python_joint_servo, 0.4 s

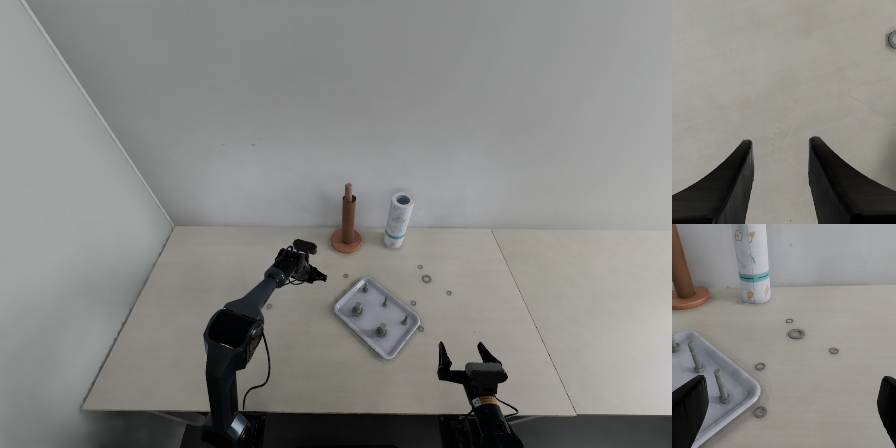R joints 1 0 2 6 19 -2, 180 -292 175, 97 -1 -24, -1 -100 -3, 100. L joints -19 116 -85 0 44 -2, 448 144 97, 35 -11 -93, -31 -95 0, 32. Camera -61 43 952, 66 0 -75, 0 -100 0
right.servo_j([0.016, -0.006, 0.034, 0.098, 0.325, -0.040])
right.gripper.move(0.100)
left.servo_j([-0.337, 2.016, -1.490, 0.002, 0.768, -0.039])
left.gripper.move(0.032)

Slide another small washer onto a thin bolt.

left.servo_j([-0.121, 1.870, -1.057, -0.020, 0.463, -0.009])
left.gripper.move(0.033)
